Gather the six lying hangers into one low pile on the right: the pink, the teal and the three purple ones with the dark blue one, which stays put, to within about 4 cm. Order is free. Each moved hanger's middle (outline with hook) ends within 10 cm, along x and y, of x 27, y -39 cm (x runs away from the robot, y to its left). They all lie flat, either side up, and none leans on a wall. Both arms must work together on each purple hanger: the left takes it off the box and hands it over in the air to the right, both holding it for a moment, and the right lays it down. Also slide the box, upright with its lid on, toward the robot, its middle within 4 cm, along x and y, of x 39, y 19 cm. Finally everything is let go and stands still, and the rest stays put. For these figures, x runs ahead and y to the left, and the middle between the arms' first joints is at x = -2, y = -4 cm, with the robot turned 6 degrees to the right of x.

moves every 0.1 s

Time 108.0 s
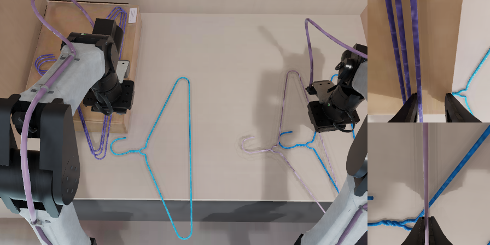C568 R590702327499600494599502513003 L463689334500600499600500493025

R543482512506513498498 L500501498
R538485511505512499498 L500501498
R538488508504515499498 L500501497
R536489507504516499498 L500502498
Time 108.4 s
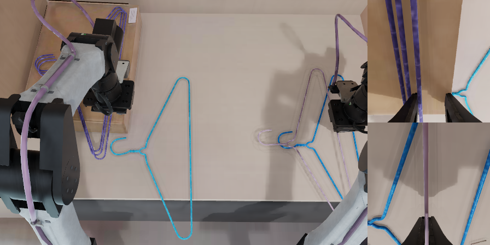C568 R601702327499600495600501501003 L463689334500600499600500493025

R530488509505515499498 L500502498
R526492510505511498498 L500502498
R521495510505507498498 L500501497
R518497511505505498498 L500501497
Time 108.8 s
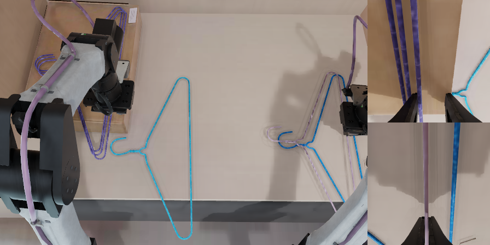C568 R606704325498600494600502492003 L463689334500600499600500493025

R518497513506503498498 L500502497
R518496514506503498498 L499501497
R517495513505503498498 L500502497
R514496512505502498498 L500502497
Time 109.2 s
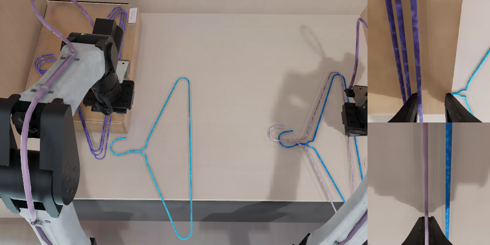C568 R609706326498600495600502491003 L463689334500600499600500493025

R512498511505502498498 L499502497
R511499510504502498498 L500501497
R510499509504502498498 L500501497
R508497507503502498498 L500501498
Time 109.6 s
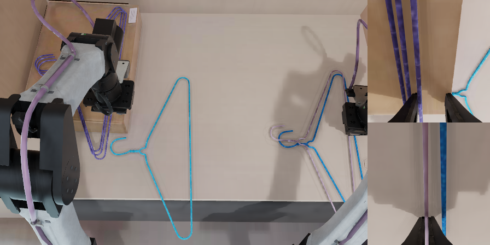C568 R610707327499600497600501491003 L463689334500600499600500493025

R508496507503502498498 L500501498
R507495505503502499498 L500501498
R507495506503502499498 L500501498
R507495506503502499498 L500501498
R507495505503502499498 L500501498
R507495506503502499498 L500501498
R506495506502502499498 L500501498
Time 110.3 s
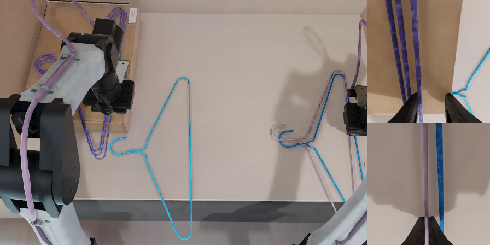C568 R611707327499600497599501490003 L463689334500600499600500493025

R504496506 L500501498
R501496507 L500501498
R499497505 L500501498
R499498503 L500501498
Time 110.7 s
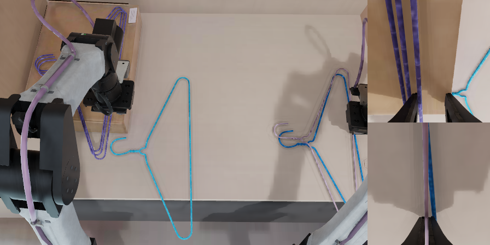C568 R612706328500600498599500489003 L463689334500600499600500493025

R500498502 L500501498
L500501498
L500501498
L500501498
L500501498
L500501498
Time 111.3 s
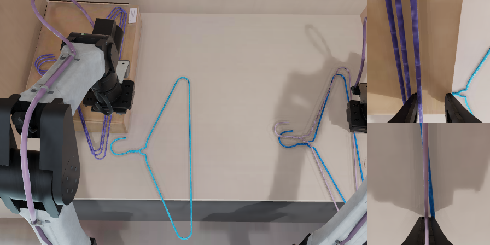C568 R612706328500600498599500488003 L463689334500600499600500493025

R499500499500499500534 L500501498499500500476
R499499499500499500534 L500501498499500500476
R499499499500499500523 L500501498499500500491
L499501498
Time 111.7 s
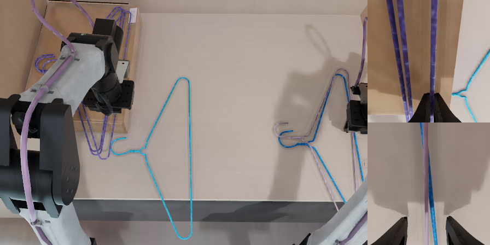C568 R612706328500600498599500488036 L463689334500600499600500493003

R499490500 L499501498
R499481500 L500501498
R491465502500501500500 L500491498
R484451506 L499482498
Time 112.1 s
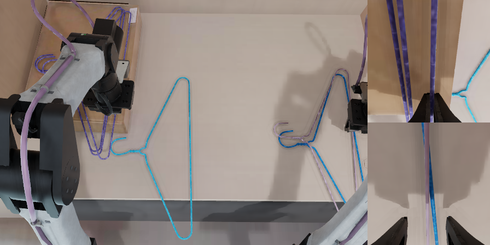C568 R612705328499600497599501488036 L463689334500600499600500493003

R472449510502503499500 L504471495499501500498
R463454513502504499500 L508460493499503500498
R463467509500505500500 L510457492500503500498
R463474507499507501500 L516462490502508500498
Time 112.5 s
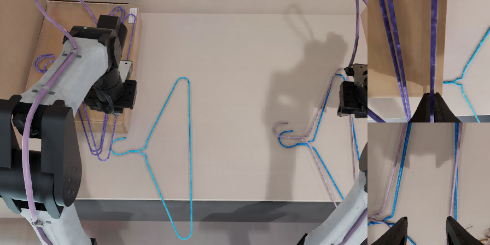C568 R602692334500600499599500487036 L465685330499600493600501491004

R464474507499508501500 L520467488504513500498
R467473507500508500500 L520471490506514499498
R464470510501507500500 L524475487506516499498
R463469510502508499500 L525479485506517499498
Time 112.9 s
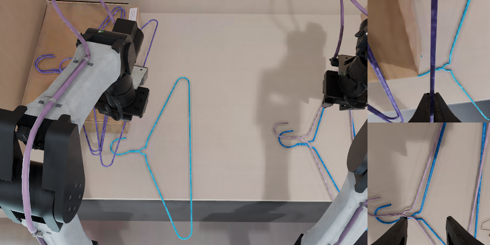C568 R591687337500600497598500482036 L472681325498600492597500477004

R466471508502507500500 L525481487506516499498
R463472507501508500500 L527481487506517498498
R462472506501508500500 L528480488507517498498
R465474505501508499500 L526481489507516497498
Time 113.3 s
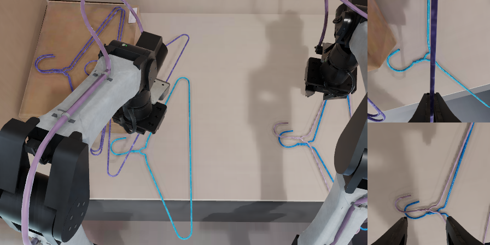C568 R580681341500600498597500478036 L481681317496600491591500459004

R462476503501508499500 L527481489507517497498
R461477501501510500500 L528481489507517497498
R464478501501510500500 L526482491507515497498
R462478500501511500500 L524482493507513496498
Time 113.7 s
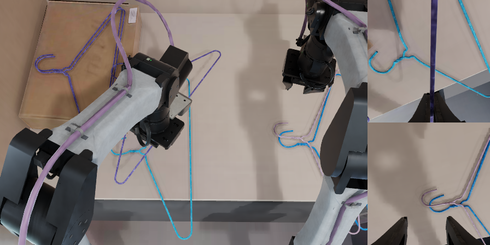C568 R569678343500600498596499473036 L488681311495600491584499446004

R461478500501513499500 L519482496507511496498
R463480498501513499500 L516482499507509496498
R461482497501513499500 L511482503508506496498
R461485495500514499500 L508482505508503496498
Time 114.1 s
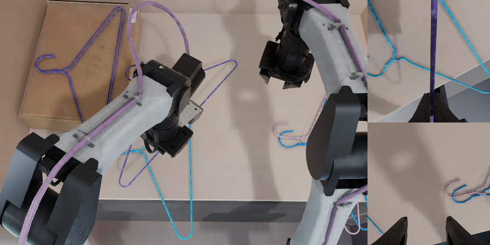C568 R555674344500600498593499463036 L492681308494600492578499438004

R465486495500513499500 L505482507507501496498
R463487495500514499500 L504482508507501496498
R461490494500514499500 L504482508507501496498
R464493494499513499500 L504482508507501496498
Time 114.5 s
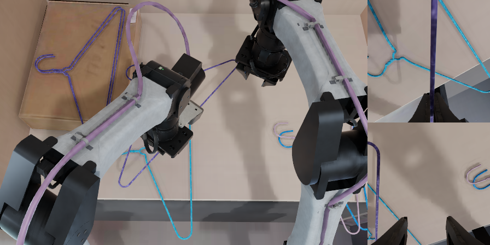C568 R542669344500600500589500454036 L492680308495600493578499437004

R462495494499513499500 L504484508507501496498
R462497495498514499500 L504489507505500497498
R465499495498513499500 L503494506503500499498
R469505494498512499500 L502498505
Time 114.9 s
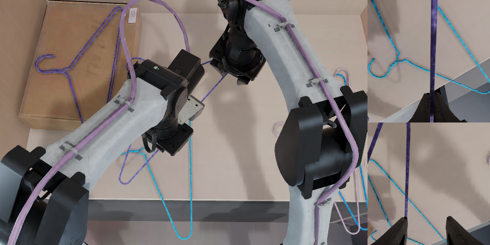C568 R529667344499600501584501445036 L493676309498600498577500437004

R476511494497511498500 L502499503
R482514495498510498500
R485514497498508498500
R489511499499506498500
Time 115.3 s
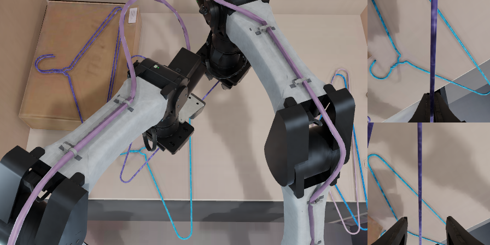C568 R523670342500600500579500439036 L493676310499600499577500437004

R494512500499504498500
R497514501
R499514501 L499502500
R499516499 L499502500
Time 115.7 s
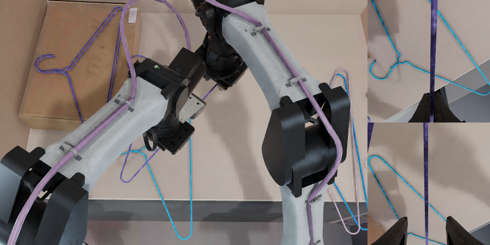C568 R521672343500600500577500437036 L493676310499600499577500437004

R500518498 L499502500
R499517498 L499502500
R499513499 L499502500
R499509499
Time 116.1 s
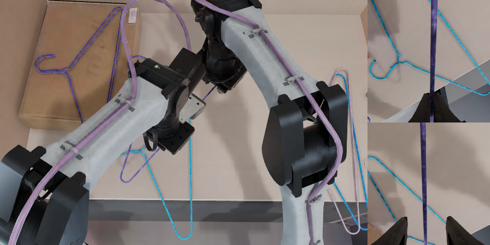C568 R521675343500600500577500436036 L493676310498600498577500437004

R499507499
R500507498
R500507498
R500507497
R500507497
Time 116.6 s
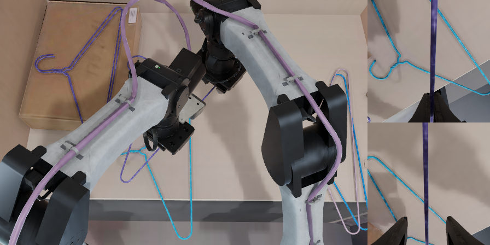C568 R521675343500600500577500436036 L493676310498600498577500437004

R500506498
R501503500
R501502501
R501500501
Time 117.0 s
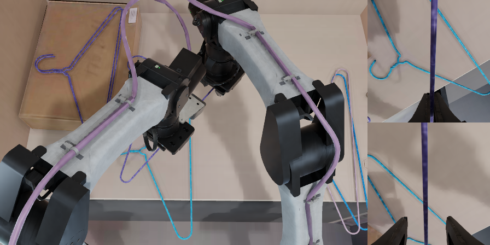C568 R521677342500600498577499436036 L493676310498600498577500437004

hold
hold
R501499501501500500465
R501499501501500500465
R501499500501500500485
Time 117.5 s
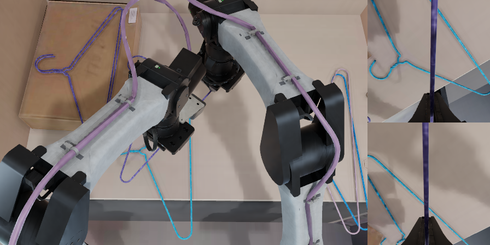C568 R521677342500600499577499436003 L493676310498600498577500437004

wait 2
R501498500
R501497500
R501497500
R501497500
R501497500
R501497500
R501497500
R501497500
R501497500
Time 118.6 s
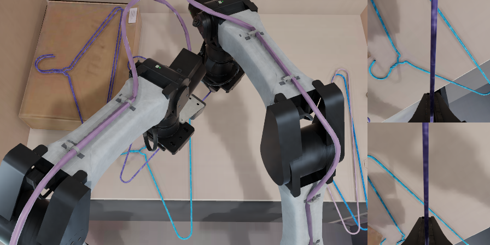C568 R521677342500600499577499436003 L493677310498600498577500437004

R501497500
R501497500
R501497500
R501498500
R501498500
R500498500 L500499499500500499522
L500499499500500500522
L500499499500500500516
R498499499
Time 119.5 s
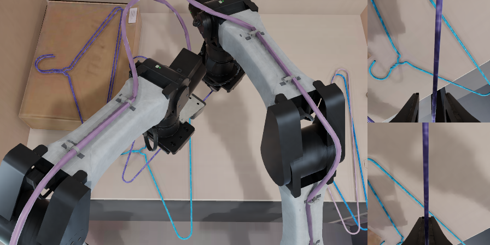C568 R522677342502600500577498436003 L493677310498600498578500437024

R497499499 L499493499
R497499499 L499487499
R507501500499497502498 L495480502500499500500
R518503500499495502498 L491476506500497500500
R530506500499491501498 L483482510499493500500
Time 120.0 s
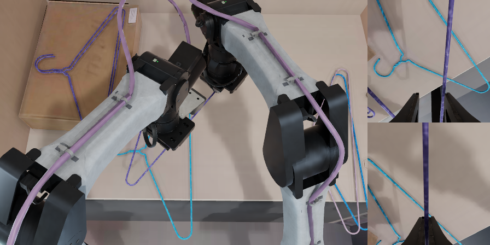C568 R524677341502600498578497438003 L493672311499600499579501438024

R540508503500489501498 L475491513499489500500
R536508506501489502498 L475498511498489500500
R535509507502487502498 L476502512498488500500
R535509507502485502498 L477503514498488500500
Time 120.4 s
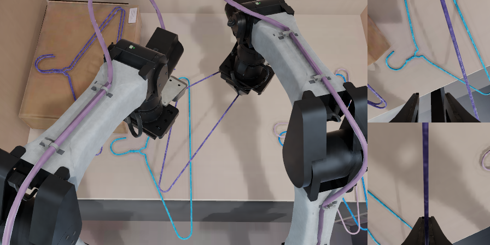C568 R538679341502600497582497444003 L485670316499600499586501449024

R531509506502485502498 L479503514499489500500
R534509507502485502498 L479505516498488500500
R536509507502485501498 L478508517498487500500
R533509506502486501498 L479509517497488500500
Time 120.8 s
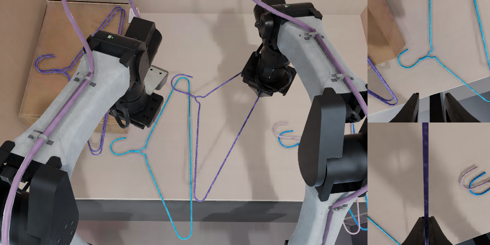C568 R550681341502600497588497452003 L478670320499600500592501460024

R536509506502485501498 L478509517498488500500
R537510506502484501498 L477508519498488500500
R535509506502485501498 L479508517498488500500
R537509506502485501498 L478508519498487500500
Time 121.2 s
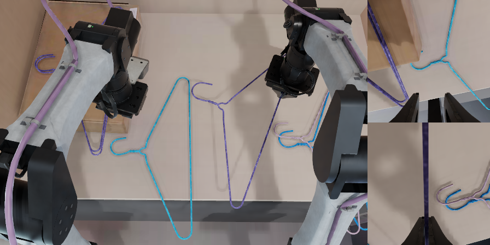C568 R563683341501600498592498462003 L471671325499600499596501473024

R538510506501485501498 L478509518498487500500
R534511505501486501498 L479509517498488500500
R537513504500485501498 L481512514498489500500
R538516505500484501498 L483515513498489500500
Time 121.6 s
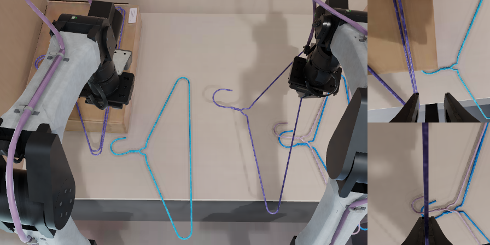C568 R575683341501600500596499471003 L464672330499600499599501485024

R534517505499485501498 L486515512498490500500
R537519506499485501498 L489522512499493500500
R539521508499485501498 L491529511499496500500
R536519509499485501498 L493532508
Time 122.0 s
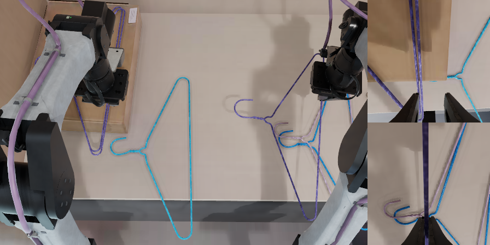C568 R587685341501600499598499481003 L461676333499600500600501492024

R539519508500485501498 L494533503
R539519508499484501498 L496531502
R535519507499485501498 L497526502
R536525506499485501498 L497524501
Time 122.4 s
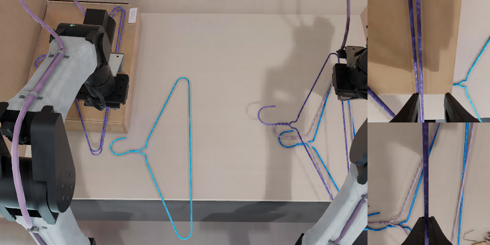C568 R600687342502600500600498492003 L461682334499600500600501492024

R532529503498485502498 L497523500
R527529504498487502498 L497521499497500500500
R519532505499490501498 L497520499497500500500
R511532506500493501498 L497519498497500500500
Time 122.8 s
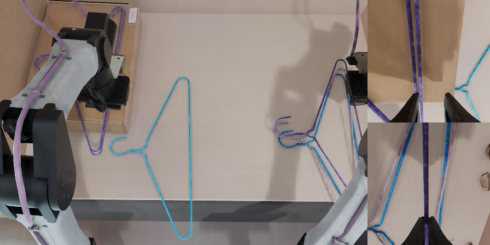C568 R608692341501600500600499500003 L461684334499600501600501492024

R507532506500495501498 L497518497496500500500
R504534503498496502498 L497518497496500500500
R502535500497497502498 L497517497496500500500
R500532498497498502498 L497517496496500500500
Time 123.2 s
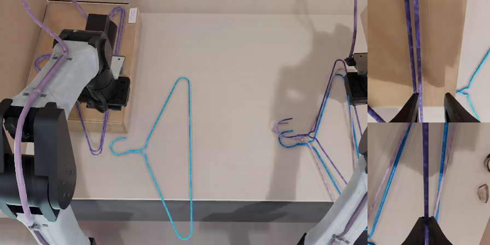C568 R610696343502600501600498503003 L461685335499600501600501492024

R500530498497498502498 L497516496496500500500
R500529499498498502498 L497515496496500500500
R500530499497498502498 L497514496496500500500
R499530497497499502498 L497514496495500500500
